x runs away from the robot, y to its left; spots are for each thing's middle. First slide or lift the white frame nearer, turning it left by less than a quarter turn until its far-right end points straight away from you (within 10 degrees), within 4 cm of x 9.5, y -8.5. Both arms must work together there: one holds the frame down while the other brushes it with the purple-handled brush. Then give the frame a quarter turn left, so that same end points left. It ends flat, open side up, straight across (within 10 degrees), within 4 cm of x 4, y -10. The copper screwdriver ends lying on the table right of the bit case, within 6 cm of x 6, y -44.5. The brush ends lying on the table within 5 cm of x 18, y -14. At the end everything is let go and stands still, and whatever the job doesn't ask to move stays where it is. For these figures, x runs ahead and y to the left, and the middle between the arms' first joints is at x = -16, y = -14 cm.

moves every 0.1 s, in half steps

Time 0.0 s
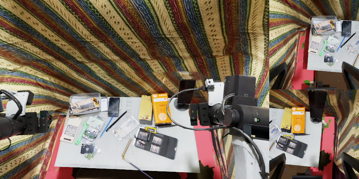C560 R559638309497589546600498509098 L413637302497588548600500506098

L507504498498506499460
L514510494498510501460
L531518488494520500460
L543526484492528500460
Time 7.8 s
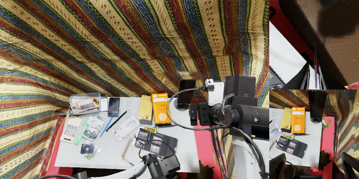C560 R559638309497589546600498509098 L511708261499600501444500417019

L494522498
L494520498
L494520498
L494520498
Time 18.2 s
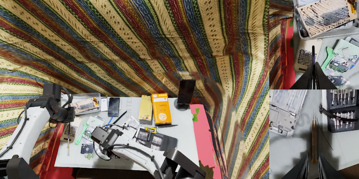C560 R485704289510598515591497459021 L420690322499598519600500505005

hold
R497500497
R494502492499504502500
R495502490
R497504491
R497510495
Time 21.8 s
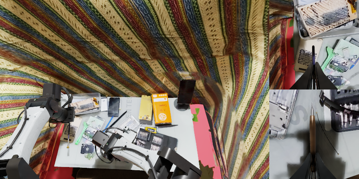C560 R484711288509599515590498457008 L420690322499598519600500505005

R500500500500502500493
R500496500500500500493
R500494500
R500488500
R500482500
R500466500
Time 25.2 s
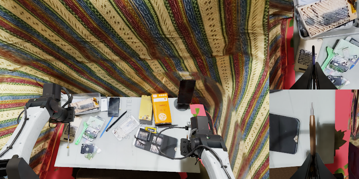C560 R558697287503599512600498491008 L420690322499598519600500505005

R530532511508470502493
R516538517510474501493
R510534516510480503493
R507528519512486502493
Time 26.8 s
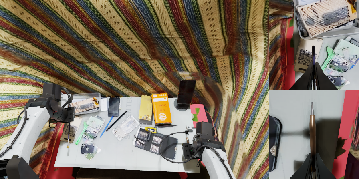C560 R561711287500599514600499503008 L420690322499598519600500505005

R498504508506498502493
R497504503
R498502501
hold
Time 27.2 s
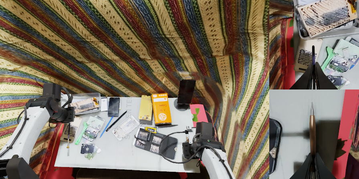C560 R561711288500599515600499503008 L420690322499598519600500505005

hold
hold
hold
hold
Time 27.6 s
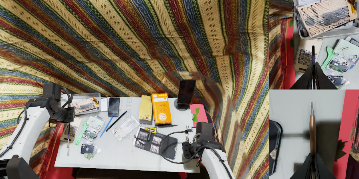C560 R561711289500599517600499503008 L420690322499598519600500505005

hold
hold
R501500498500500500540
R500498500500500500540
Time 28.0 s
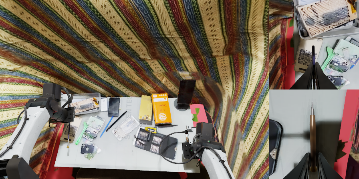C560 R561711289499599517600500504032 L420690322499598519600500505005

R500500500500500500540
R500500500500500500536
R502500501501500498530
R502500499499500498513
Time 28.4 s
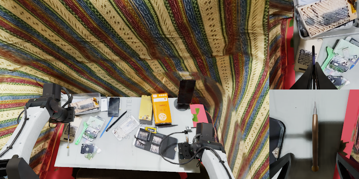C560 R560711288498599517600501505080 L420690322499598519600500505005

R504500501
R504500501
R504496501
R504490501499502496500
R504478501
R504464501
R502440507
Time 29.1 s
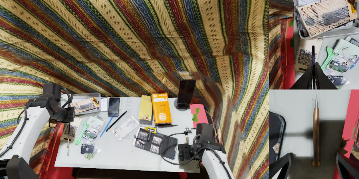C560 R560710286498599514600502505081 L420690322499598519600500505005

R501418519506504495500
R484398526510512495500
R467392528509518497500
R444414525509526497500
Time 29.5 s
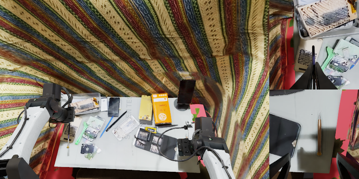C560 R556696291499598519600500504081 L420690322499598519600500505005

R435438522507534498500
R429458520507542498500
R429468527507546496500
R426476536512548495500
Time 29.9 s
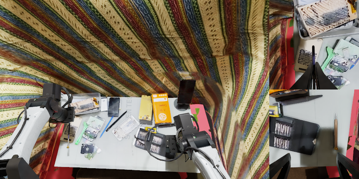C560 R543692291502598518600499494081 L420690322499598519600500505005

R425480540514550496500
R452482536514542496500
R449478543518542497500
R441478545520542498500
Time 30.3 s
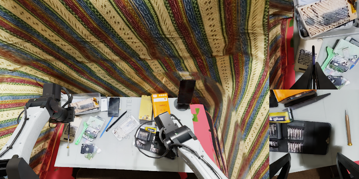C560 R534692293507598517598497480081 L420690322499598519600500505005

R420478549520540498500
R441480543518534497500
R443480543520536498500
R437480542520536498500
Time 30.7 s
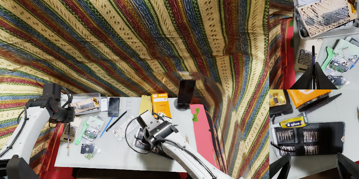C560 R523692297511598519595496468081 L420690322499598519600500505005

R418480542518536495500
R439482536516530496500
R442486535516532496500
R442488533516534494500
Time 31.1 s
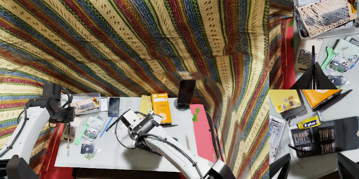C560 R511692300515597521589496455081 L420690322499598519600500505005

R426488536516534494500
R418498536514534494500
R423504533514536494500
R439504528512530493500
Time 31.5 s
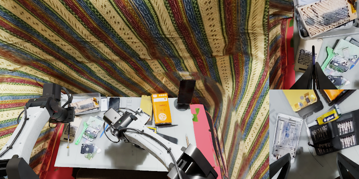C560 R497694304519596521583496444081 L420690322499598519600500505005

R442512524512528493500
R442516524512528493500
R456510522512522493500
R458516521511518493500
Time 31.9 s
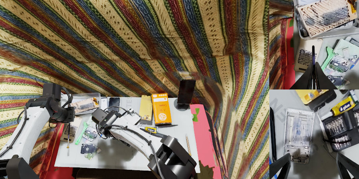C560 R488699307522595520576496435081 L420690322499598519600500505005

R467514519509518492500
R468510522510514495500
R472514517510512495500
R478512512508510494500
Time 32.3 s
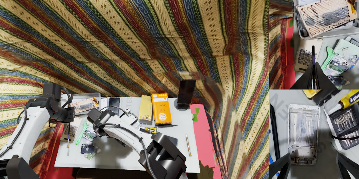C560 R483702308524595519572496431081 L420690322499598519600500505005

R474510515508508494500
R479508513508506494500
R486506511508506494500
R487504509508506494500
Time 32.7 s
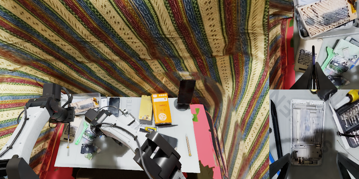C560 R481704309524595519570496429081 L420690322499598519600500505005

R484504512508506494500
R484504510508504494500
R487506509508504494500
R489504507506504493500
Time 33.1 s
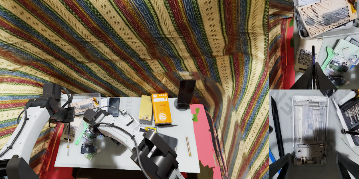C560 R479706309525595519569496428081 L420690322499598519600500505005

R491500510508502494500
R493498508508502494500
R496498505506502493500
R498496506506500493500
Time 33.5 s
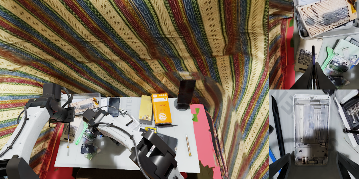C560 R478706310525595519568496427081 L420690322499598519600500505005

R498496508506500493500
R498496508506500493500
R498498506506500493500
R501498502506500495500
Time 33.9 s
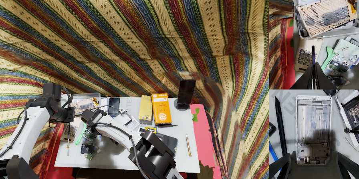C560 R477706310526594520569497427081 L420690322499598519600500505005

hold
hold
hold
hold
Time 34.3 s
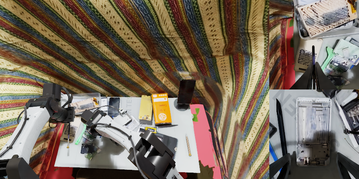C560 R478706311528594522568497427081 L420690322499598519600500505005

hold
R500508500
R500514500499502502500
R500514500
R500520500
R500524500
